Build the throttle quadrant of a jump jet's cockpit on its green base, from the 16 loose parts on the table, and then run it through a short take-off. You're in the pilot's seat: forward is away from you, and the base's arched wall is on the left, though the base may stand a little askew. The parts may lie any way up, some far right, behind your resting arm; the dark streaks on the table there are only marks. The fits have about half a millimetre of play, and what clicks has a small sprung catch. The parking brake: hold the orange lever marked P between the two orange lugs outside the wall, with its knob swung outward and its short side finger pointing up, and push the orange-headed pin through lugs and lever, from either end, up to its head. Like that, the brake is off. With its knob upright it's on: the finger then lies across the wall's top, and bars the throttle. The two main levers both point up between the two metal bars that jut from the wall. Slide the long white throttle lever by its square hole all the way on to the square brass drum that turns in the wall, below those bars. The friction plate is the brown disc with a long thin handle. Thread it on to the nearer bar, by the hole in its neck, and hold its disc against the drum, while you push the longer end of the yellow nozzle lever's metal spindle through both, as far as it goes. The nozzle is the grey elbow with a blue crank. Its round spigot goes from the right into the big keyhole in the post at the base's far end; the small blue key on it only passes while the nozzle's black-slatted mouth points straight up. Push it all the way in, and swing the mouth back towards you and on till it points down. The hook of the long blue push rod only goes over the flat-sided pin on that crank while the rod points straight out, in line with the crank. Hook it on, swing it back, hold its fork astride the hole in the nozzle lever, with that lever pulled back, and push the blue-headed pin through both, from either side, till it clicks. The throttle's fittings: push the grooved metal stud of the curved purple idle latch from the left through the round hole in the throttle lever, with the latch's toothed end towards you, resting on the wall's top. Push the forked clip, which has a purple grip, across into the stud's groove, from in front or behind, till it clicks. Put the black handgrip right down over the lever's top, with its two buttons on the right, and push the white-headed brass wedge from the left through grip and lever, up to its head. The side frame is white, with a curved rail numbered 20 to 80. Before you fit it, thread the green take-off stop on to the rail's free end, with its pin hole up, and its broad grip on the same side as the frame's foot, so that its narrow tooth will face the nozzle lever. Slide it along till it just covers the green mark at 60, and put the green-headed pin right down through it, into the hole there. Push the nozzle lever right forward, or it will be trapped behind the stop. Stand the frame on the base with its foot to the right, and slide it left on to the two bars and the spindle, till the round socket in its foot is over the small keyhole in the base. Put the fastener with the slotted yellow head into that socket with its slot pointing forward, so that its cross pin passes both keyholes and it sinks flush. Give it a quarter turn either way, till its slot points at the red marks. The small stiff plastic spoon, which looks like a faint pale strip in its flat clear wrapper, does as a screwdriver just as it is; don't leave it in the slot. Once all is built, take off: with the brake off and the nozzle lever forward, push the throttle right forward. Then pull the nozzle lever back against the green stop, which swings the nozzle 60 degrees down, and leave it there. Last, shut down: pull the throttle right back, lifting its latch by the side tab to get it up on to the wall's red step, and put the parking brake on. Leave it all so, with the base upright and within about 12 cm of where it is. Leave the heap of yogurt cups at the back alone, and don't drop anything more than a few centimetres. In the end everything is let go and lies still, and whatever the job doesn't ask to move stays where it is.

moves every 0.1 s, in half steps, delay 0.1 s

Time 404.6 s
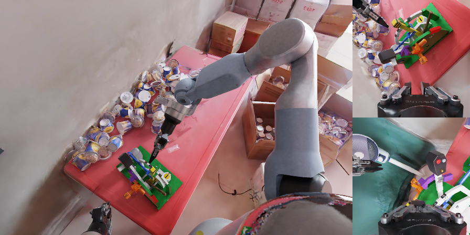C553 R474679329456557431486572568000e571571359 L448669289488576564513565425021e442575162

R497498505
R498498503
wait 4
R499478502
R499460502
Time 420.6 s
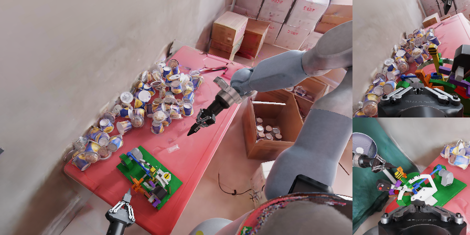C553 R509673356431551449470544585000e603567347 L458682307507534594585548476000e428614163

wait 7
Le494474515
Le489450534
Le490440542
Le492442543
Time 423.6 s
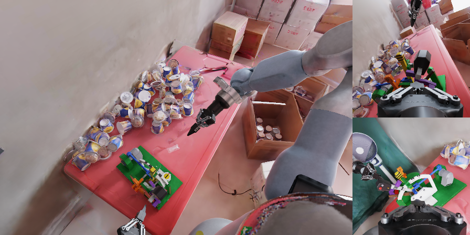C553 R509673356431551449470544585000e603567347 L474685294526534590578548459000e429598167

L507500505
hold
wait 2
L502500501
L504500505
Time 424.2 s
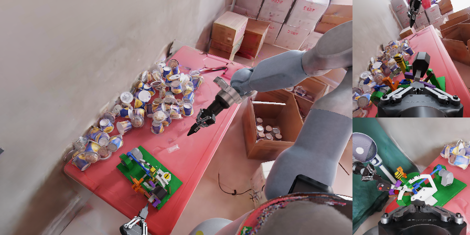C553 R509673356431551449470544585000e603567347 L475685294527534590578548459000e428598169

L505500506
L505500506
L507500505
L507500505
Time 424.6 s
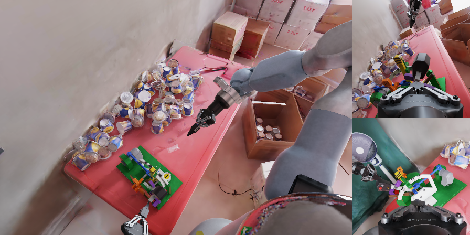C553 R509673356431551449470544585000e603567347 L476685296527534590578548459000e428598171

L508500506
L508500506
L508500503
L500500500
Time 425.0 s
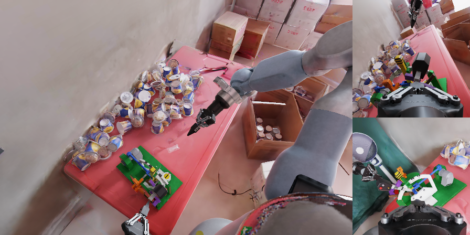C553 R509673356431551449470544585000e603567347 L476685297526534591578548460000e427598172

hold
L500498500
L500498500
hold
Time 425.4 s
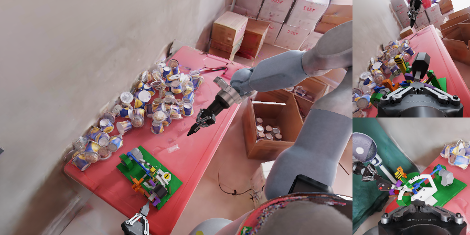C553 R509673356431551449470544585000e603567347 L476685297526534590578548459000e427598171

hold
L490500486
L482500473
L476504471
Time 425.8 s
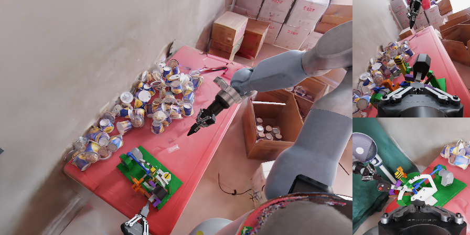C553 R509673356431551449470544585000e603567347 L475685294527534590578548459000e429598169

L477502474
L484502484
L492502494
hold
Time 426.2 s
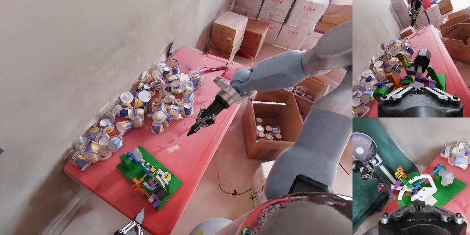C553 R509673356431551449470544585000e603567347 L472685291527534590578548459000e431597163

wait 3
R500496500500500500540 L498488499500498500540
R500490500500500500540 L496474495500498500540
R500486500500500500540 L499468494500500500540
R500486500500500500533 L498470496500500500533
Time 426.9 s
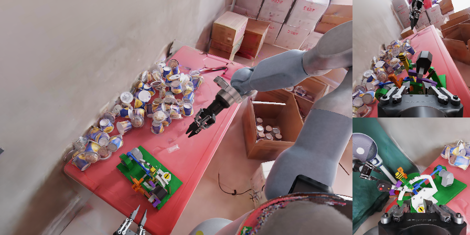C553 R509672356431551449470543585039e603567346 L471681290526534590578548459040e433596160

R500492500500500500520 L498482499500500500520
R500498500500500500511 L500494500502500501510
hold
hold
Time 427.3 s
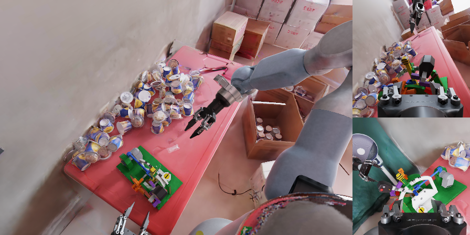C553 R509671356431551449469543585060e603566346 L471679290526533591578548460059e434595158

hold
hold
hold
hold
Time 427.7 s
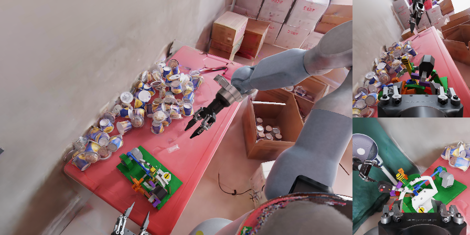C553 R509671356431551449469543585060e603566346 L471679290526533591578548460059e434595158

hold
hold
hold
hold
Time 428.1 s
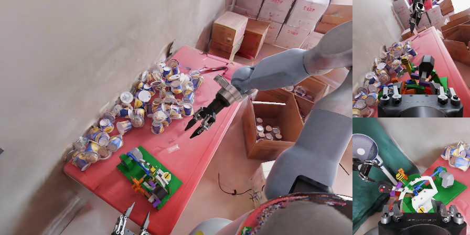C553 R509671356430551449469543585060e603566346 L471679290526533591578548460059e434595158

hold
hold
hold
hold
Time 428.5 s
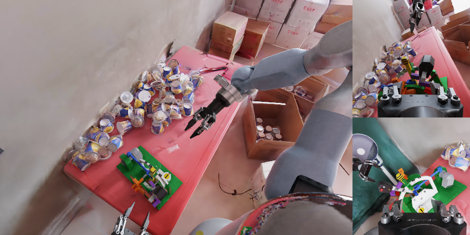C553 R509671356431551449469543585060e603566346 L471679290526533591578548460059e434595158

done
